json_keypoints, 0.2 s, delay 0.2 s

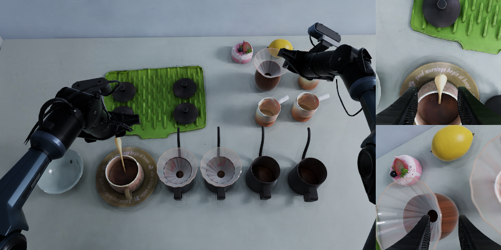R 554 -223 122, 54 29 -79, -16 -88 -44, 27. L 321 240 162, 23 5 -97, 23 -97 0, 40. Camera -1 6 862, 44 6 -90, 5 -100 -4
{"right": {"points": [489.2, -257.9, 216.4, 557.4, -201.8, 131.9, 549.7, -243.4, 111.1]}, "left": {"points": [293.7, 233.1, 279.1, 327.7, 210.2, 162.3, 313.8, 269.0, 162.4]}}

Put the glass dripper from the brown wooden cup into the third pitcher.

{"right": {"points": [494.0, -252.7, 204.3, 564.0, -195.1, 122.0, 556.8, -237.4, 100.3]}, "left": {"points": [293.7, 233.1, 279.1, 327.6, 210.2, 162.4, 313.8, 268.9, 162.4]}}
